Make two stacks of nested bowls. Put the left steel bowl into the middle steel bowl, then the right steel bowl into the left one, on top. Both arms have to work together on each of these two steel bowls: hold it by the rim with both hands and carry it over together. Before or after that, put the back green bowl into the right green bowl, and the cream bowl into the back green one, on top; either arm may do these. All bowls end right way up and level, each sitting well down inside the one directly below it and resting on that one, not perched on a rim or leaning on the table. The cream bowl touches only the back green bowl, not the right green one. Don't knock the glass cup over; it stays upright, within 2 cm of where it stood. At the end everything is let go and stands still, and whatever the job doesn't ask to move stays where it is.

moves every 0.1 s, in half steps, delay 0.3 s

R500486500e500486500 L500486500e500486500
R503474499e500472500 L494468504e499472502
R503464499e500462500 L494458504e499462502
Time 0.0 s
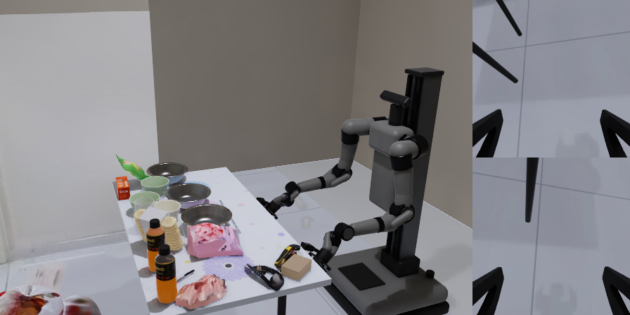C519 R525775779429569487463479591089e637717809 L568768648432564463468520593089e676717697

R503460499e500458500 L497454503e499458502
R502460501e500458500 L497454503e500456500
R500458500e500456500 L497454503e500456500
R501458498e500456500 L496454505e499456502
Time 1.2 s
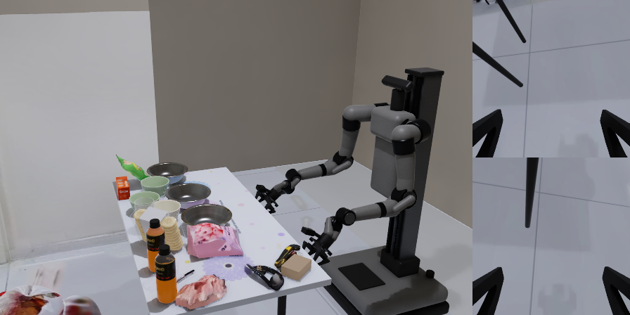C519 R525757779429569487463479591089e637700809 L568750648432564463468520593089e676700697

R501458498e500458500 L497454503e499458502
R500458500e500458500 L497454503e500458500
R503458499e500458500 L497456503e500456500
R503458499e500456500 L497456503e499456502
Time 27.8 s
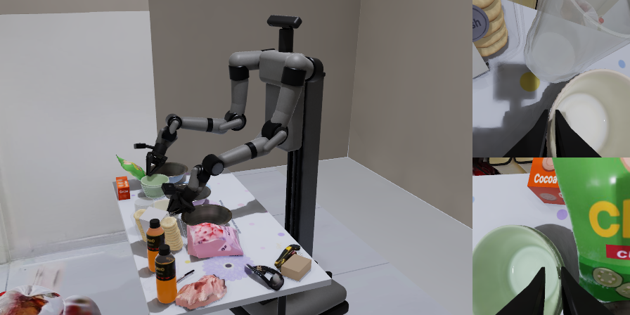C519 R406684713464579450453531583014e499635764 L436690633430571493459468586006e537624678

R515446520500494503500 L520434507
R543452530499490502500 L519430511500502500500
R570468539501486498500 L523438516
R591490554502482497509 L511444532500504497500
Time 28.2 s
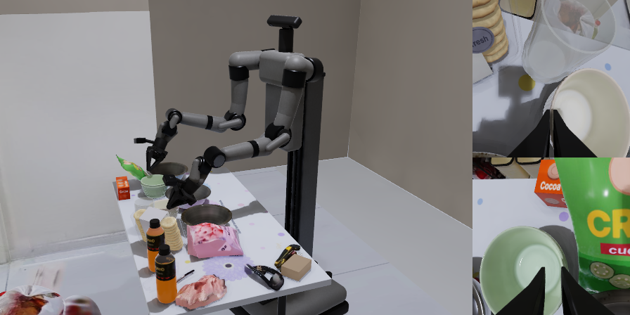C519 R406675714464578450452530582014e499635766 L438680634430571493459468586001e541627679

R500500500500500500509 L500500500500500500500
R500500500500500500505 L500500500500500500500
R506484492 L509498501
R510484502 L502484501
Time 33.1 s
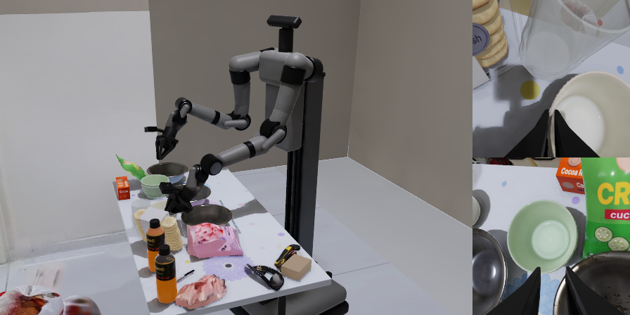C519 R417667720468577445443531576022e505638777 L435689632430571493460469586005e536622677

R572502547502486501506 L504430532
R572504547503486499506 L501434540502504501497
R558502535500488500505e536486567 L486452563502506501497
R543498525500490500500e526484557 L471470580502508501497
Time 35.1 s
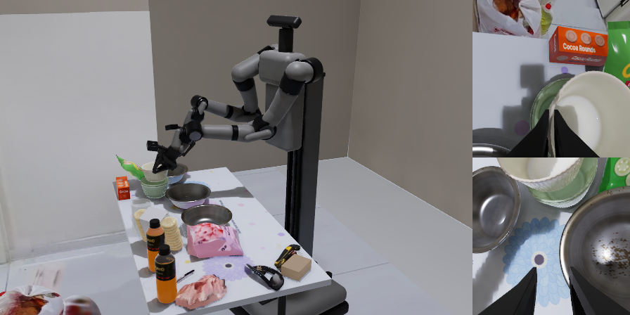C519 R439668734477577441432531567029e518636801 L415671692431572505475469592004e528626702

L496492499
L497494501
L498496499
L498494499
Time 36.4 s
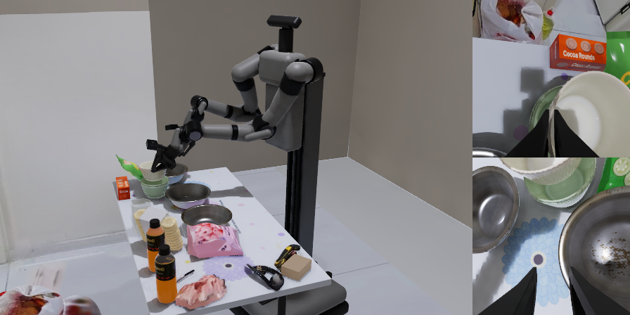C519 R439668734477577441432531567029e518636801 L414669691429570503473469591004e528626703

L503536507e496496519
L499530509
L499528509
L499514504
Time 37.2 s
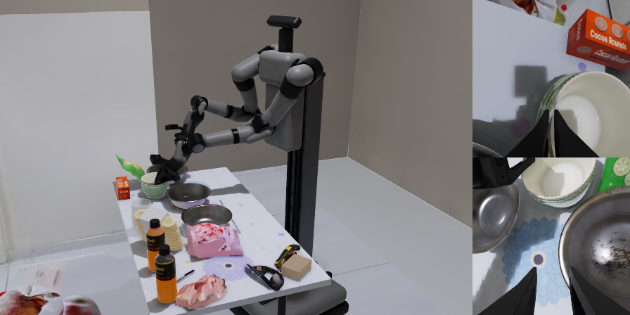C519 R439668734477577441432531567029e518636801 L416684692430572496460465585004e528626710

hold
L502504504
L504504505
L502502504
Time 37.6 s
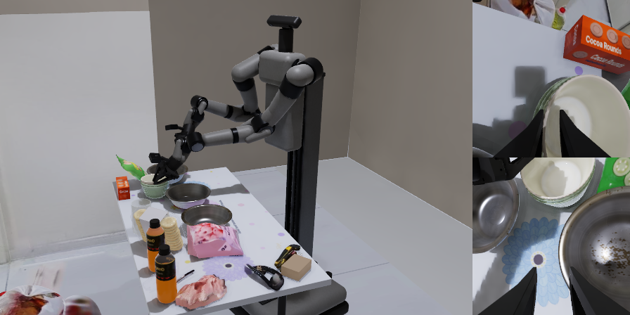C519 R439668734477577441432531567029e518636801 L415682692430571496460465585014e527626710

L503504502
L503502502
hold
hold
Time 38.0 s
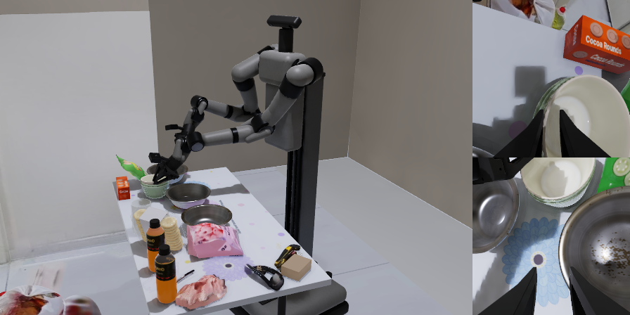C519 R439668734477577441432531567029e518636801 L415682692430571497460465585014e527626710

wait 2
R502500477500498500500 L505482493
R505502455499496502500 L506462487
R508502422497490501500 L516440477501494503500
R502500409498490503500 L532438471502492501500
R501498396498488503500 L559472436504492498506
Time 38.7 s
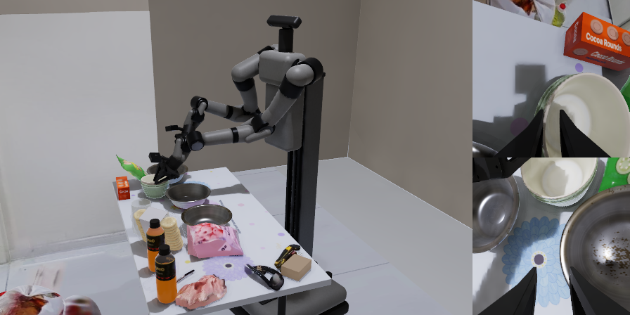C519 R440669731478578441432531566029e517636800 L416680691431572498461465585014e528626710

R501498393497488505500e449494462 L576504404502492497506e539528496
R502498392495488504500e447490461 L587516385502490497509e542528488
R505498394496488502500 L586512394502492497506
R504498393498488503500 L583504397504490498507
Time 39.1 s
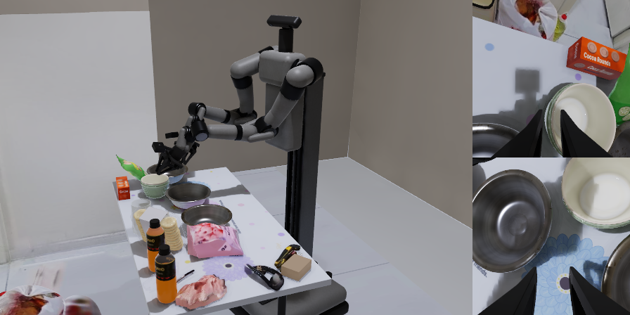C519 R442672713482577439427531560029e511637793 L422669682430571495458463583017e532629710

R503496387498488503500 L586502397502488497504
R501494389497488505505 L590494405503484499505
R501492389495488504505 L594494410504482498500
R505494387496488502500 L605500419507476497500
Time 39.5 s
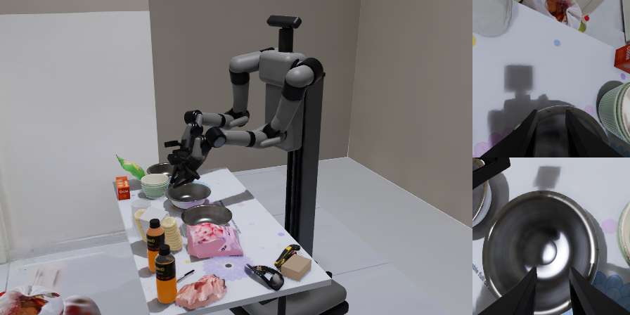C519 R444674692488576436421531553029e502636783 L441672659433574492450463578026e540634706

R507494385496488502500 L612506427508474496500
R510490380493486503500 L613504432509472494500
R510490383493484503500 L613502432509470494500
R510492388496486502500 L602512437508472496500
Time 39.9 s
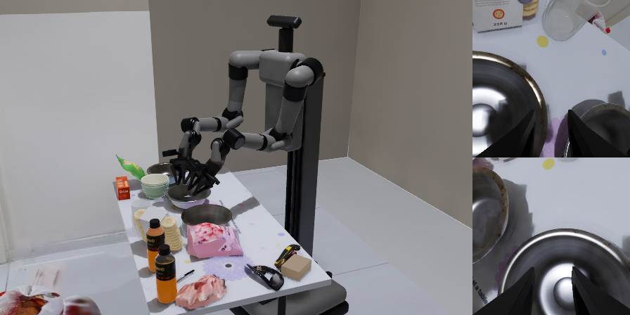C519 R445676674491576436417531548033e496633770 L458670641436575484439462570029e545637704

R510490390496486502500 L591524442508476498500
R512486406496488502500 L562534460506484499500
R511482425496490502500 L537538472503492499500
R508484457496494502500 L508524489
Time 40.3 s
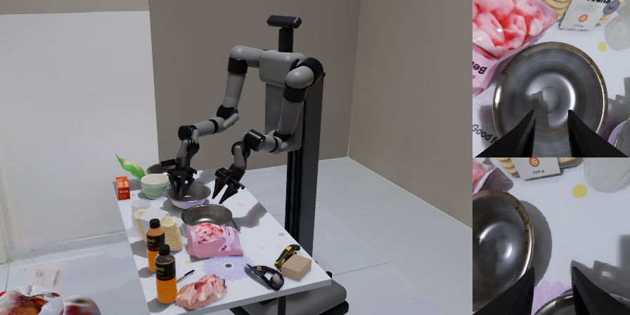C519 R447679650497575434413531539033e490626753 L484673624445579475423462551029e548638704

R505488482 L507508490
R503492495 L496494495
R503492495 L495494497
R502494497 L495494497
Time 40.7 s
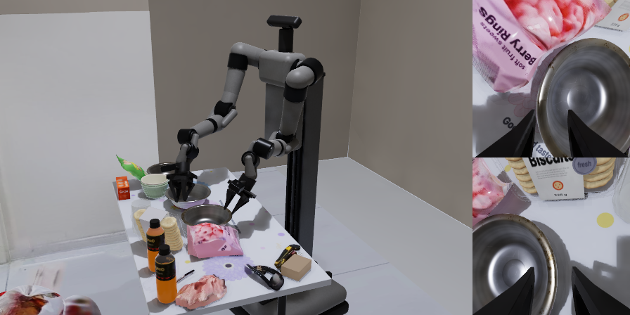C519 R449678638499574432411531534033e488619742 L493679620447581474419462544029e550638703

R502494497 L497496498
R503494495
R502494497
R501496498
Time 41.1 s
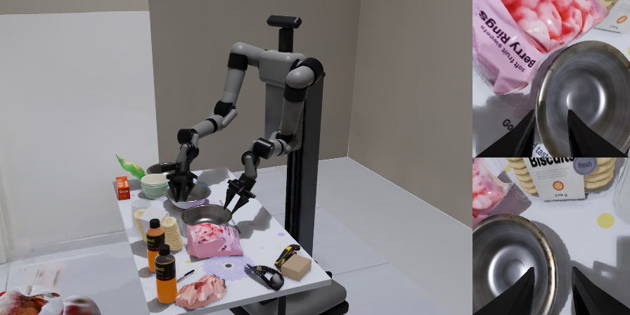C519 R449678638499574432411530534033e488619742 L492679620447581474419461545029e550638703

R501496498
hold
hold
R503516495 L498516496
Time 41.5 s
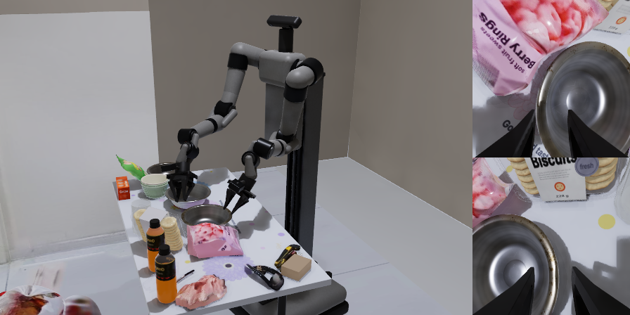C519 R449677638500573432411530533033e488619742 L492679619447580473419461545029e550638703

R506536492500498497500 L499532492
R512550494 L498546496
R509548494 L495542497
R509534491 L493536500
R511528491 L493530503
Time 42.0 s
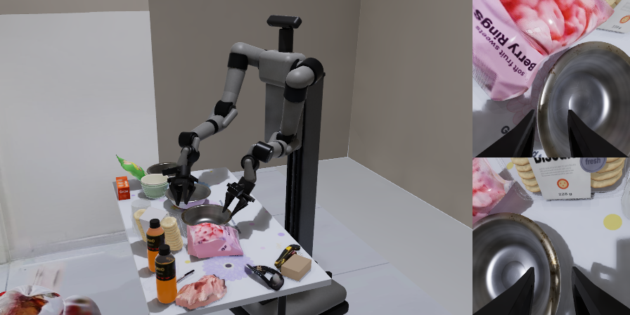C519 R450682637501573432410531532033e488618740 L491683619446580473420461545029e551639702

R505514493 L496516502
R501504498 L499506502
R497496498500500500467 L500500500500500497471
R498496499500500500467 L503500500500500497471
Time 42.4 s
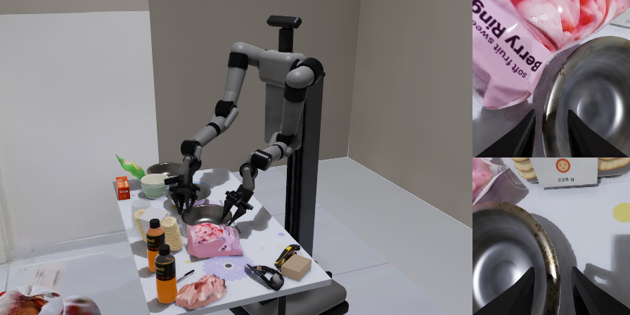C519 R452690636501573432410531532033e489617737 L490690619446580473420460545029e551639702

R497498500500502500482 L502502501500500497486
R499500502500502500492 L502500501500500497492
R500500500500500500492 L502500501500500500492
R499500502500500500492 L502500501500500500492
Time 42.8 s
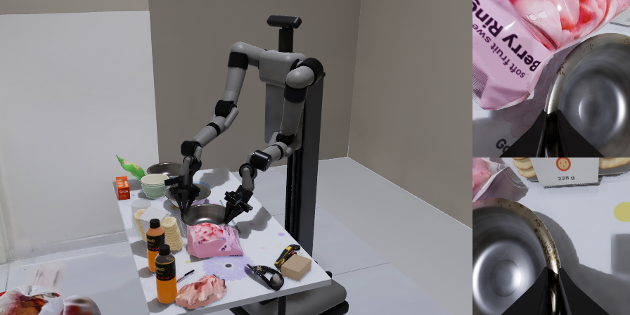C519 R452690635501573432410531532009e489617736 L490690619446580473420461545009e551639702

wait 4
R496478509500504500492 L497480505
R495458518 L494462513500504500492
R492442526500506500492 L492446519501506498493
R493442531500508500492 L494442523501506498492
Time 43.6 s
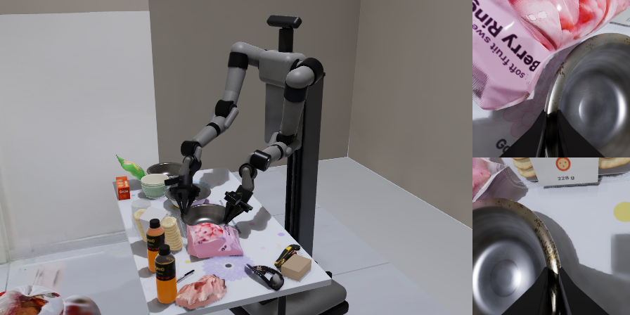C519 R452690635501573432410531532009e489617736 L490690619446580473420461546009e551639702

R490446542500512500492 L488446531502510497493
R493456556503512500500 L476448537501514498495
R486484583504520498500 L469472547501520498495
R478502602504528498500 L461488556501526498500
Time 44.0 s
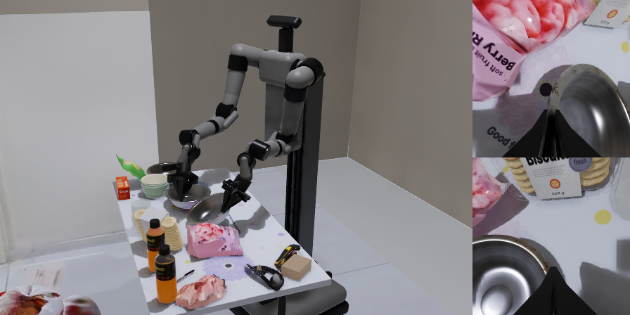C519 R449676640496572431412531537000e490623745 L487679623445580476422461550006e550639703

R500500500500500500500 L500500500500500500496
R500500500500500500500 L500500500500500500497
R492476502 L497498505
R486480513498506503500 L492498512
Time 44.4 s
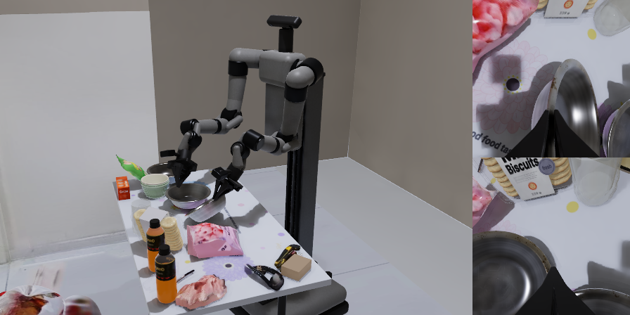C519 R446672653488573432418531548000e494630754 L480672630442579482429462559005e551639702

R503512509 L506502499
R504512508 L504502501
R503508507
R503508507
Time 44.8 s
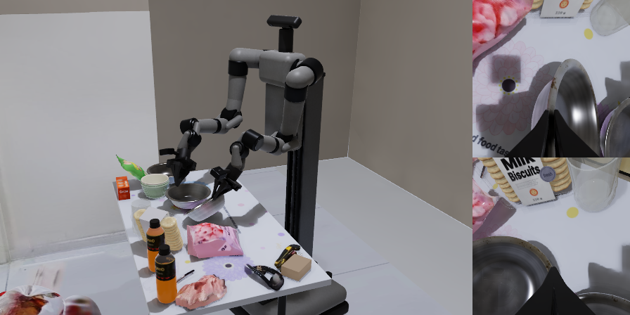C519 R444668652486570430418531548000e494629754 L479672631441579482430461560005e551639702

R504508505
R502504504
hold
hold
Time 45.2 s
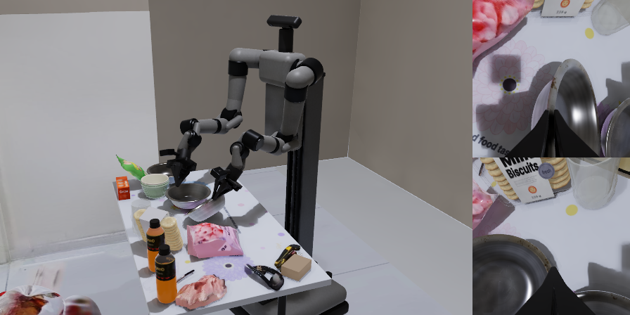C519 R444669652486571431418531548000e494630754 L479672631441579482430462560005e551639702

hold
R500498500500500500514 L505502496500500500506
R503500500500500500508 L509506494
R503500500500498500506 L513508492499500502500
L511506495
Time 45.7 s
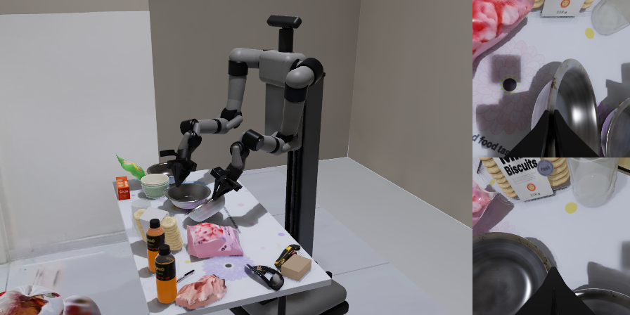C519 R445670653486571431418530548001e494630754 L479672631441579482430461560005e551639702

R505498496501498498507 L512508496
R507498493501496498507 L512510496497500500500
R509500491 L516512494
R505494489 L513512495
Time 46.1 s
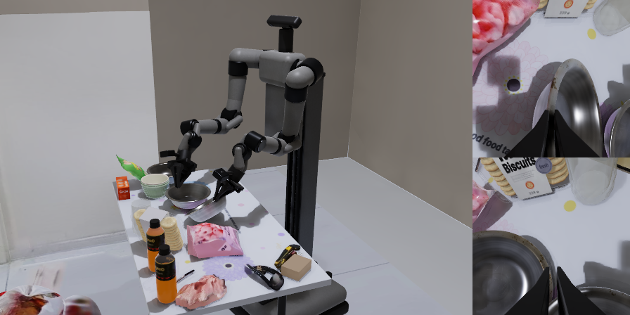C519 R445671653486572432418530548008e494630755 L481673630440578482431461560005e553639702

R505492489497496500508 L512510496
R508492486498494499508 L512512496497500500500
R509494487500494500500 L515514496e528504495
R502492490e502496490 L514512498e523504494
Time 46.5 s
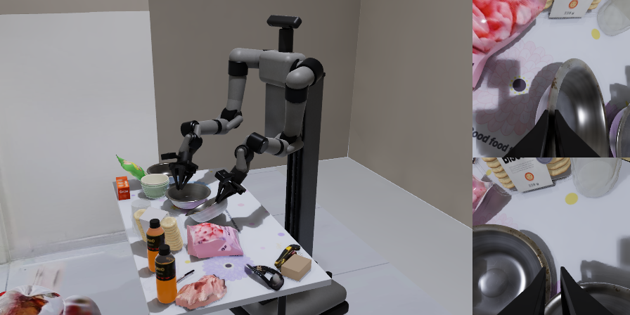C519 R446673654488574433418530548014e494630755 L482674629440577481431461561005e555640702

R506492487498494499507 L513514495498500499506
R513492485498494499507 L513516495
R511498488501494498500 L515518496
R508496489 L512516501
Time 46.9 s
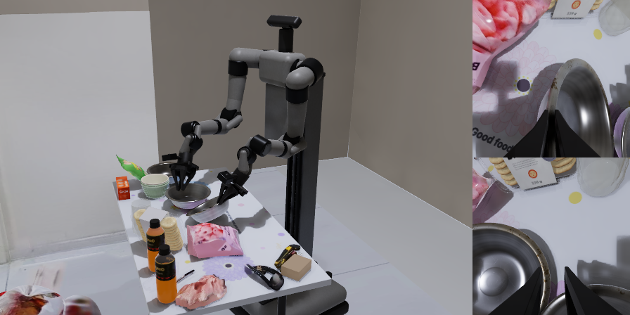C519 R447673653490574433416530546021e494629754 L484675628438576480432461562006e558641701

R506494487498494499508 L510516500500500500500
R510494485500494500508 L513518499
R510496485500494500500 L516520499500500500500
R506492487 L512516501
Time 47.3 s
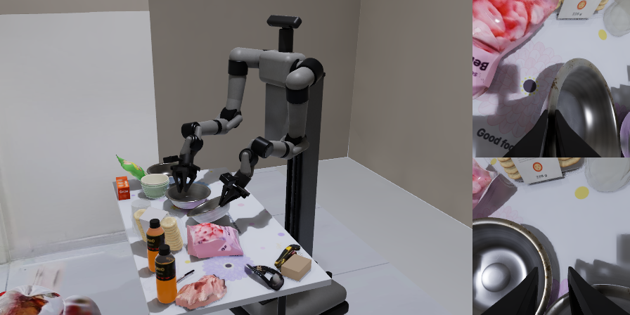C519 R449675652493575434416531544028e494629753 L486677626438576479432461562006e560641701

R506492487500494500500 L512518501
R510494485500492500500 L512520501500500500500
R511494484500492500500 L513522499e524502497
R506492487 L512518501e521500498
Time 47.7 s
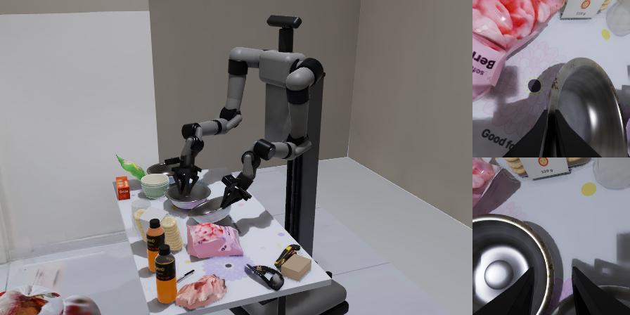C519 R451676651495576435415531542034e493628752 L487678626437575478432461562006e563641701

R506492487497496500500 L512518501500500497506
R508494486498494499500 L512520501
R510496485501492498500 L512522501500500500500
R505492486 L509518501
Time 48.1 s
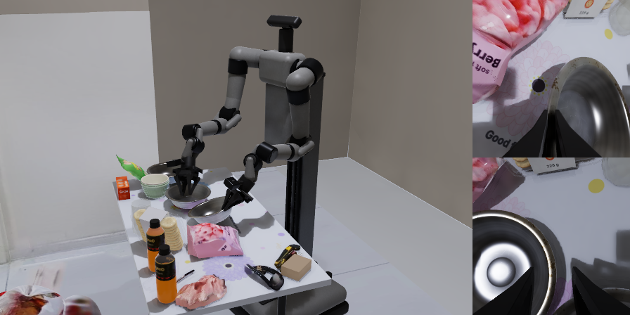C519 R453677650498577436413530540034e492627752 L488680625436574478433461563007e565642700

R506488485 L510518502500500500500
R509492487497494500500 L508518503
R511496488500494500500 L510522502500502500500
R505494489 L508518503
